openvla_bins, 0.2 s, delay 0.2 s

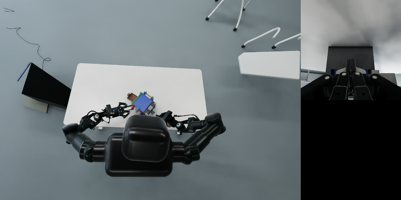R 57 132 1237, -56 -21 80, -63 74 -25, 3. L -150 61 1205, 90 -25 35, 36 89 -29, 29. Camera 1283, 1 -31 -95

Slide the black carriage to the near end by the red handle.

128 128 128 128 128 128 9 131 130 128 128 128 128 84
